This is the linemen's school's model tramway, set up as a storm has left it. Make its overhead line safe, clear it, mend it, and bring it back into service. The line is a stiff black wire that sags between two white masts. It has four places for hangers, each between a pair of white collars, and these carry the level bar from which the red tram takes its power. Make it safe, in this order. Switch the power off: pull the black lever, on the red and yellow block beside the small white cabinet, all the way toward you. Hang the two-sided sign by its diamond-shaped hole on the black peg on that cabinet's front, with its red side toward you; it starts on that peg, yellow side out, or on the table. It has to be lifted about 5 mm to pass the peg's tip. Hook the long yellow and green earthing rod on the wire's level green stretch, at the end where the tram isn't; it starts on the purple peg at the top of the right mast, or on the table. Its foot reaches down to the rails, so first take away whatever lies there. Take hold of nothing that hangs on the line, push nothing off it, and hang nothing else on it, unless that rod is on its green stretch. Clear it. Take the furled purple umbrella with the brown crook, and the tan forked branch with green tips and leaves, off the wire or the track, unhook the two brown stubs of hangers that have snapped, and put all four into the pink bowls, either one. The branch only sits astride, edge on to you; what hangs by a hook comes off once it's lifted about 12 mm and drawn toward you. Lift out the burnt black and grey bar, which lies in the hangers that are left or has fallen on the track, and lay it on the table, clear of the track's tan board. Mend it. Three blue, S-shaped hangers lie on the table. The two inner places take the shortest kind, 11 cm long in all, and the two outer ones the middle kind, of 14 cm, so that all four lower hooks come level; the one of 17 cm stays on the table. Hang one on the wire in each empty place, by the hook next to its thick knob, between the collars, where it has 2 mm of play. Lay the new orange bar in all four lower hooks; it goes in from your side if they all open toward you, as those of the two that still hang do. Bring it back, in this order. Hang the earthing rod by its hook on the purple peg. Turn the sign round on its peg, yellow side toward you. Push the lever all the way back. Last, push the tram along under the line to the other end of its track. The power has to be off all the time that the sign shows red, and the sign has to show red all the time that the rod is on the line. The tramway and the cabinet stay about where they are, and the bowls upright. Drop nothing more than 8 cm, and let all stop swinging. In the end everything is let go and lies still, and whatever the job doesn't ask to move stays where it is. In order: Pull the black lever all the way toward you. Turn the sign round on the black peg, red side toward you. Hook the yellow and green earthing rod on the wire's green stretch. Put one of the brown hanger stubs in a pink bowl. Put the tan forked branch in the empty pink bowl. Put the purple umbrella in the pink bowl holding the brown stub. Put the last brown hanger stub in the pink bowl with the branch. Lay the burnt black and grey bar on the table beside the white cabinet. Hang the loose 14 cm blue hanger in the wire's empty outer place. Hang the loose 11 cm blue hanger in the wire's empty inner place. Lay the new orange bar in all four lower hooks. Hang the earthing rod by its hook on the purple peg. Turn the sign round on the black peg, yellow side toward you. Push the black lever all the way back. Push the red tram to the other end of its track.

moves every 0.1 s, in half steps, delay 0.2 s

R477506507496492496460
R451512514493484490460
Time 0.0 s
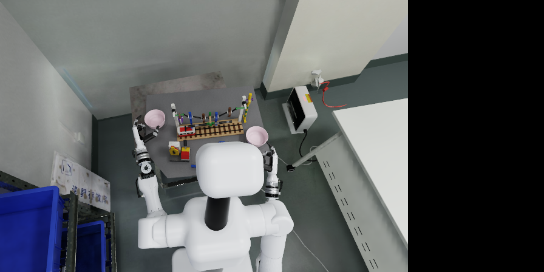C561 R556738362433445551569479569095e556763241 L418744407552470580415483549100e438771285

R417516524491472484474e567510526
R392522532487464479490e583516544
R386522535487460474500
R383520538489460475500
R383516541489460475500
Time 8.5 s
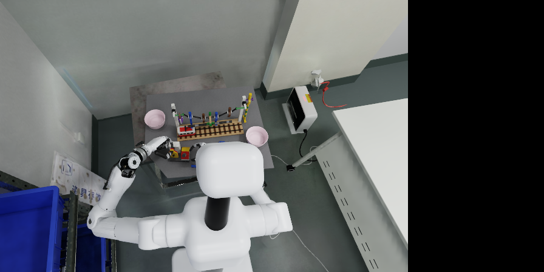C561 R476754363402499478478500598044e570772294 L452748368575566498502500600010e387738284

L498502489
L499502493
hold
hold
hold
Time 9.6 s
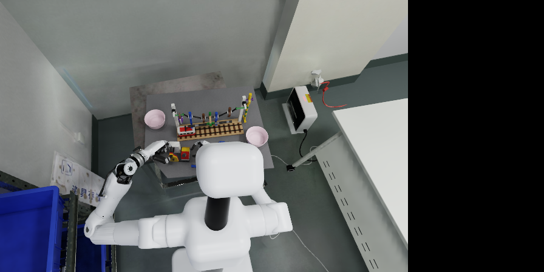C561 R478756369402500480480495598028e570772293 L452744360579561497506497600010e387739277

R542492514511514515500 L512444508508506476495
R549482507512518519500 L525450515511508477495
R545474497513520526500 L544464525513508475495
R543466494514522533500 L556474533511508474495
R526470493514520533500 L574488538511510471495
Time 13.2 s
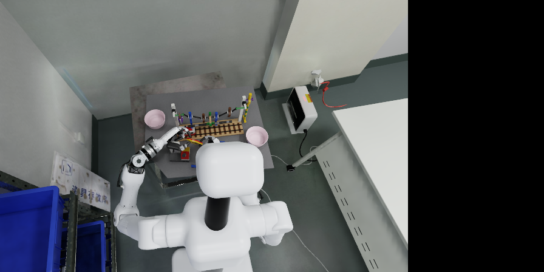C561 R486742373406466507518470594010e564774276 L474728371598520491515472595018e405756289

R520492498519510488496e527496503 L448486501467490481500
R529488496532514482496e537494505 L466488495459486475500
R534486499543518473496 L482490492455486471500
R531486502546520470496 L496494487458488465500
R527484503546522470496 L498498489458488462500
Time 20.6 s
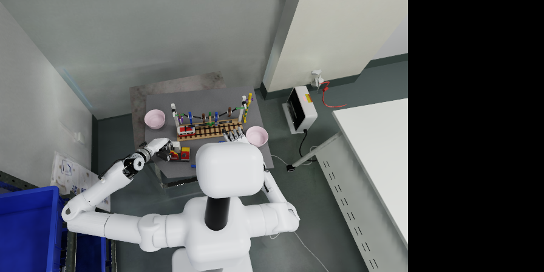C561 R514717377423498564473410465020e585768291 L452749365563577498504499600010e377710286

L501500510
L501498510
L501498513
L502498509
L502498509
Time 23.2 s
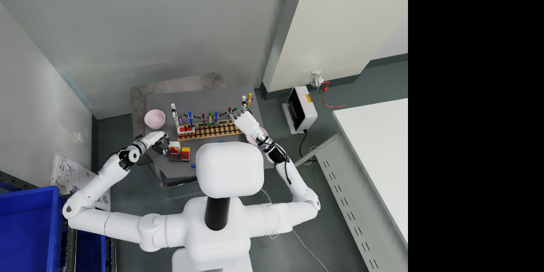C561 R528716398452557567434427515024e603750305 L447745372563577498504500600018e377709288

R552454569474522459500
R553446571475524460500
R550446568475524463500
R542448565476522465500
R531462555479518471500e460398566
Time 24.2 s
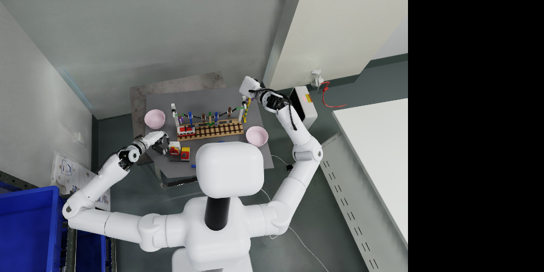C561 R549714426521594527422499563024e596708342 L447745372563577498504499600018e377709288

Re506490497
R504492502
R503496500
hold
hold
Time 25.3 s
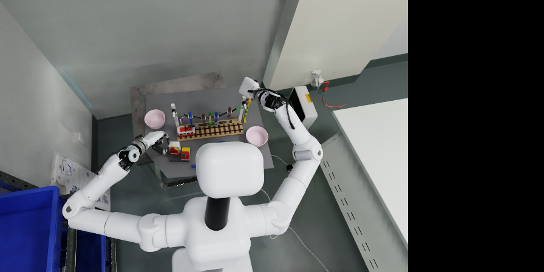C561 R549718428522594526423501564024e596707342 L447745372563577498504499600018e377709288

R507490502503502500495
R501492501503500500476
R497498500501498501478
R499500499500498500492e507488496
R500500500500500500492e507488496
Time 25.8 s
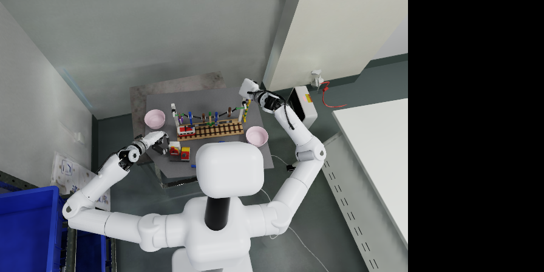C561 R549720428522594526423501564014e598706341 L447745372563577498504499600018e377709288

R500496500501500501492
hold
hold
hold
hold
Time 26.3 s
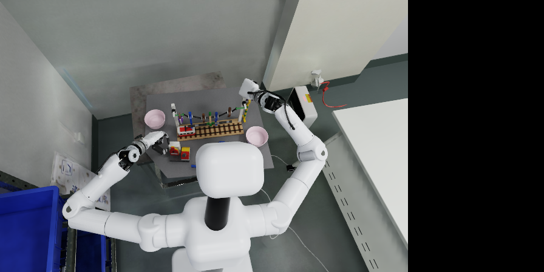C561 R549720428522594526423501564013e599705341 L447745372563577498504499600019e377709288

hold
hold
R500486500
R500472500
R503476489
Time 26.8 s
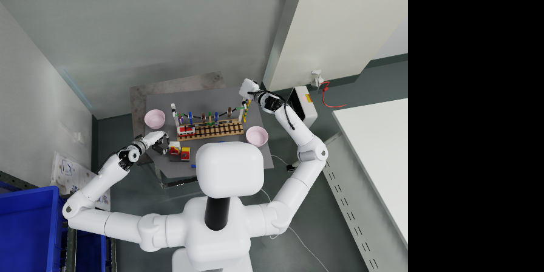C561 R549720428522594526423500563013e599704340 L447745372563577498504499600019e377709288

R501488477
R506498471e524486481
R510500467e528486477
R516474467508502500492
R519462464513504499492
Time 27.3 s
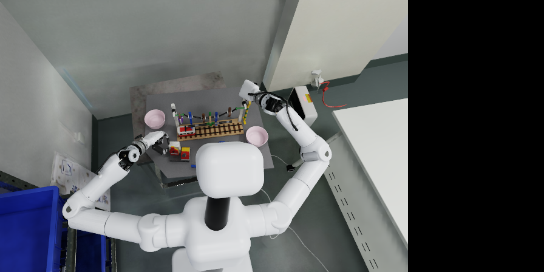C561 R549718423522594525422501563013e602702338 L447745372563577498504499600019e377709288

R516464458511504501492
R511466455510502502492
R501476456506502500492
R494486460503502500492
R476496470500498503492
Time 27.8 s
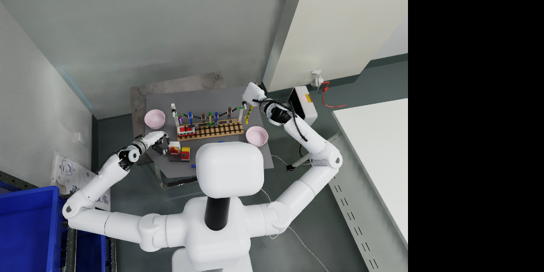C561 R551709413521592533423494564013e608700333 L447745372563577498504499600019e377709288

R468508480
R459524494493498498492
R453540502489496497492
R458538511489494497492
R468538515489496497492
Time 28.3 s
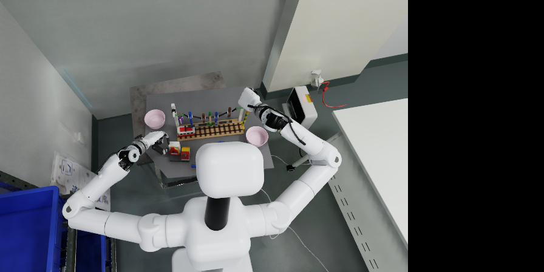C561 R544711407520593531423496564013e607700334 L447745372563577498504499600019e377709288

R482524510495498497492
R491508502
hold
hold
hold
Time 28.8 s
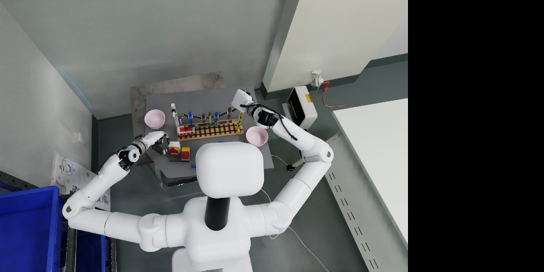C561 R539717409521594527422500562013e602701338 L447745372563577498504499600019e377709288

R500502506
R498502513
R498502515497500500492
R496500514
R496498514
R496500514
R496500514
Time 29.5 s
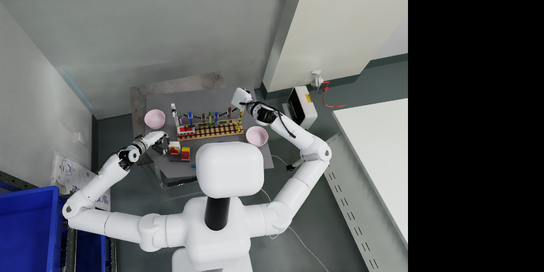C561 R539717412522594525422502562013e601701339 L447745372563577498504499600019e377709288

R496500514
R496500514
R498504507
R499510501
R499512501
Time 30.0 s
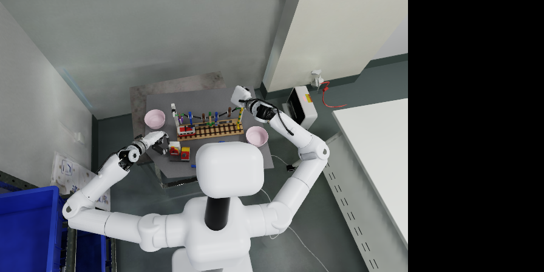C561 R539717415522594525422502562013e599701341 L447745372563577498504499600019e377709288

R500514500
R500514500
R501514499
R501508499
hold
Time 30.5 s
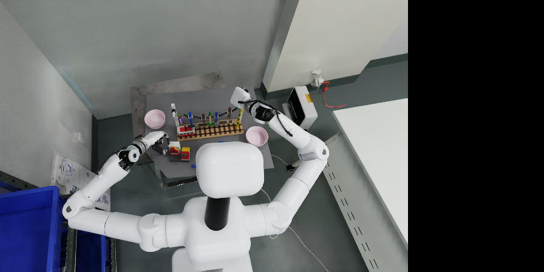C561 R538720415522594526421501562013e600703340 L447745372563577498504499600019e377709288

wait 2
R501502501499502499522
R500500500499502499522
R497490497500500500510
R493476495
R495470494
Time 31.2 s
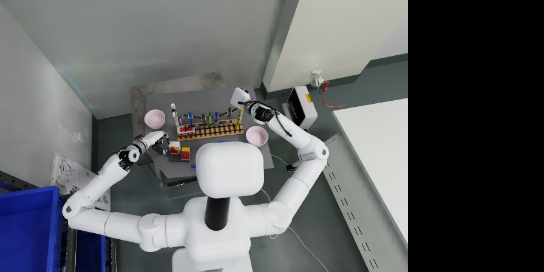C561 R538721415523594525422502562023e599703341 L447745372563577498504499600019e377709288

R493470493
R492472494
R492476494
R483482493503500497500
R479488492506500495500
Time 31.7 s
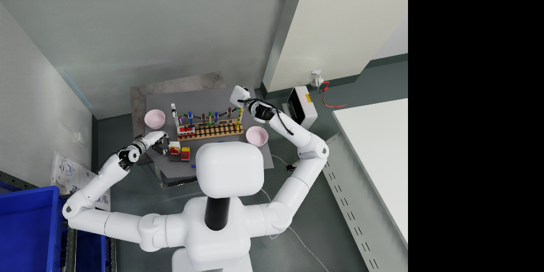C561 R537715413522594525422502562024e598700341 L447745372563577498504499600019e377709288

R467498490507498493500
R458504489510500493500
R448518487512498492500
R443530487510498491500
R449540492509498492500
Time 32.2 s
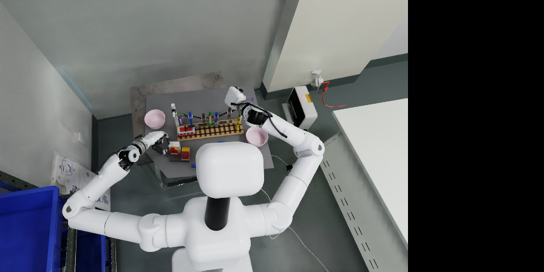C561 R531714412527591532422501563024e594700344 L447745372563577498504499600019e377709288

R455542495509496492500
R480540502503498495500
R497534505
R504518507
R505508503
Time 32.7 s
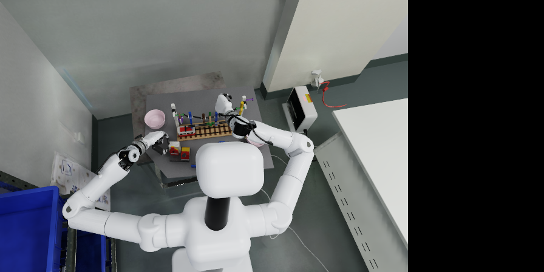C561 R522722411532586539421501562024e588705347 L447745372563577498504499600019e377709288

hold
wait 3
R504508504
R507516507
R508522506
R510520508
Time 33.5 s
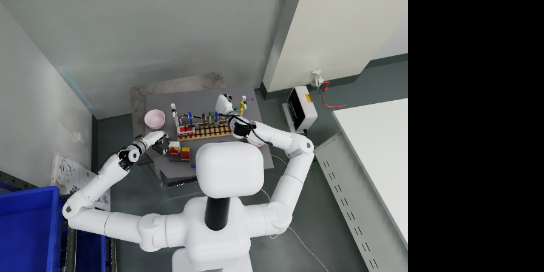C561 R523725412532586539422501562024e589706347 L447745372563577498504499600019e377709288

R505512506500500500494
R504506502500500500494
R500504500499500499476
R500502500499500499479
R500502500500500500494
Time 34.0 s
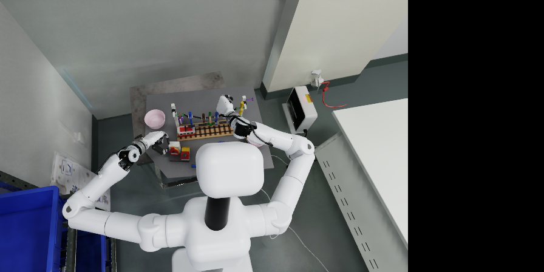C561 R524728414532587539422501562018e590708346 L447745372563577498504499600019e377709288

R500502500500500500494
R500502500500500500494
hold
R500494500
R500486500
R500480500
R501476501
R501482489
R503490476
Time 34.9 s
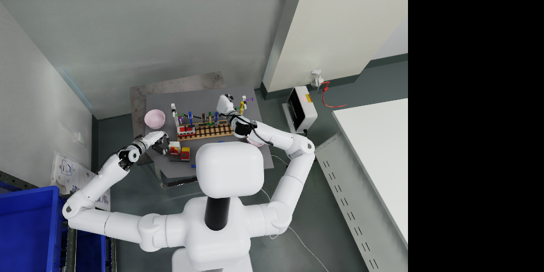C561 R524726413532587538422502562012e590707346 L447745372563577498504499600019e377709288

R506496468500500503494
R512498465500502506494
R524508467496504514494
R534516469492504521494
R557530473490504528494
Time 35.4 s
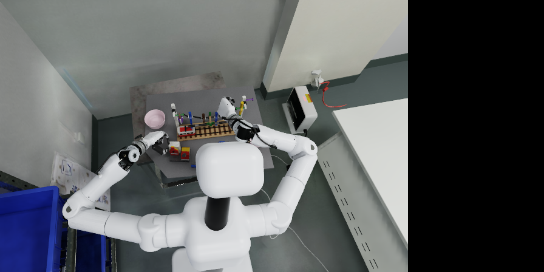C561 R525725407529588538422499563012e594707344 L447745372563577498504499600019e377709288

R572536476490506533494
R597552480484510536494
R607560482482510537494
R617568484482512537494
R618572485481512539494
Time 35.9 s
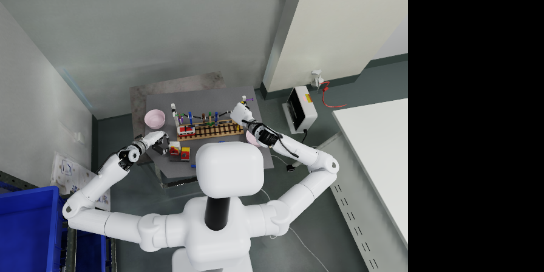C561 R538731401500596529426480564012e612710326 L447745372563577498504499600019e377709288

R615574488481514536494
R607572487481512533494
R586572488484510530494
R570570491487510528494
R537568493492504515494
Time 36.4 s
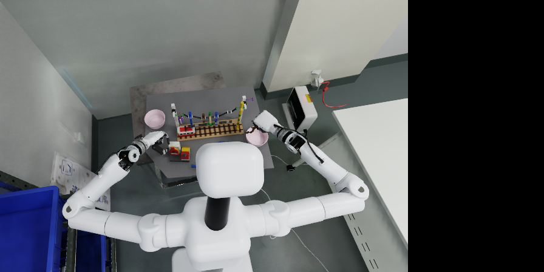C561 R560746398465592517441464572012e626704301 L447745372563577498504499600019e377709288

R517568498
R499552499
R497538500
R497516500
R497504500
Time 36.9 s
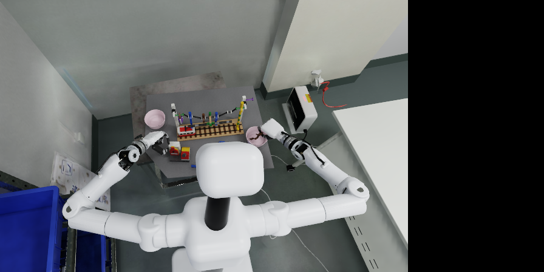C561 R567762397457589514446462575012e627705298 L447745372563577498504499600019e377709288

hold
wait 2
R499498501499500501522 L512482511500502500505
R499498501499500501522 L523464522500502503505
R503478500500500500510 L544438546504504504500
R507458499 L562422560505508506500
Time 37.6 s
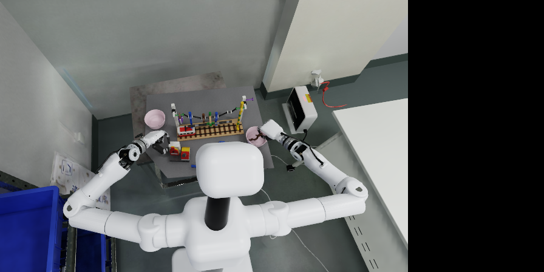C561 R567763397456589514446462575017e627705299 L448743373563578497504500600020e379709292

R510450499 L576416569505508506500
R511454498 L578418575505508506500
R507472499 L581430572505508503500
R504490499 L580442571504508502500
L577468565501508501500
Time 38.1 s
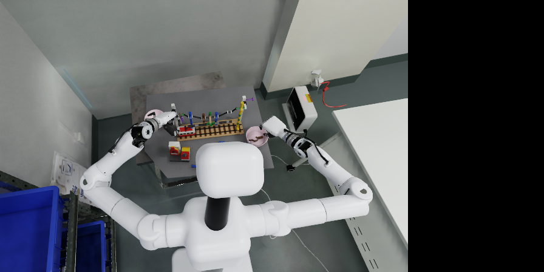C561 R568754397456589514446462575022e627702297 L464725389558581496509499600021e390704315

L575484559501508499500
L574506552499506496500
L574518552499506496500
L575536545497506494500
L574546538496506493500
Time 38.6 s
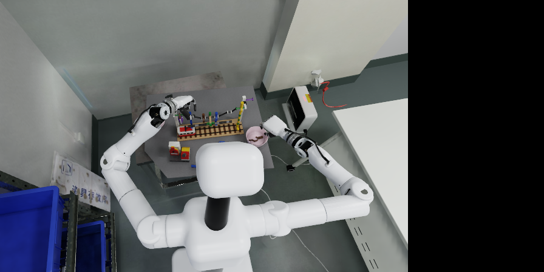C561 R569754397456589514446462575022e627701297 L482720405559580493515497599021e407701332

L557550519496504496500
L541544504497502497500e531536510
L518524500e514526504
L507510499
hold
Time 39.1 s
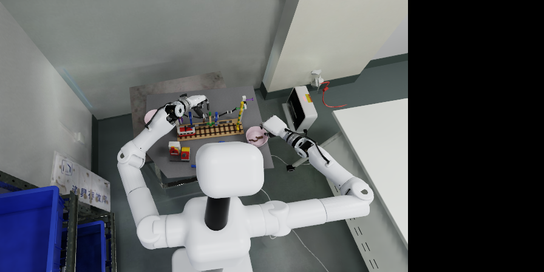C561 R569753396456589514446462575023e627701297 L496729411562578490518498598021e418706338

hold
hold
L507510499
L511516498
L513520496
L513518496
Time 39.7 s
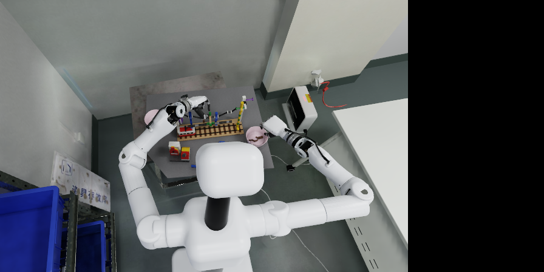C561 R569753396456589514446462575023e627701297 L497731411563577490518498598021e419708338

L509512498500502500495
L504506499500502500495
L501504499500502500479
L501504499500500500480
L501502499499500501494
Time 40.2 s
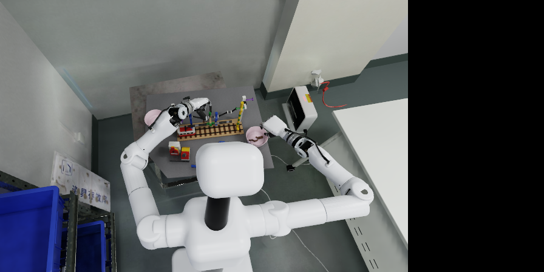C561 R569753396456589514446462575023e627701297 L499733411563577489519498598016e420710338

L501502499499500501494
L501502499500500500494
hold
hold
hold
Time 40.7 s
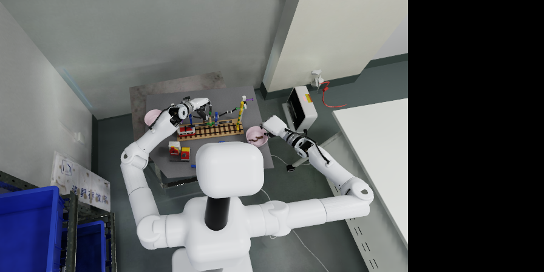C561 R569753396456589514446462575023e627701297 L499733411563577489519498598011e421709338

hold
L500484500
L500466500
L501446501
L501436504
L500424503503500503494
L499416501501500507494
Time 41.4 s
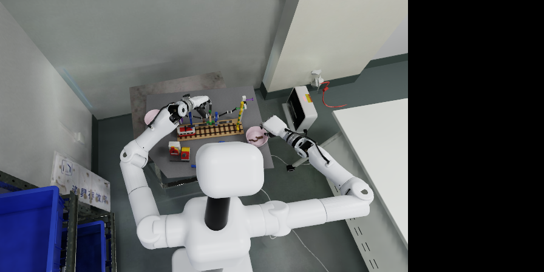C561 R569753396456589514446462575023e627701297 L499727410562577488519500598011e421705339

L487418504501498513494
L476426503502498517494
L456434508504498523494
L444438510504498526494
L420442513506496527494
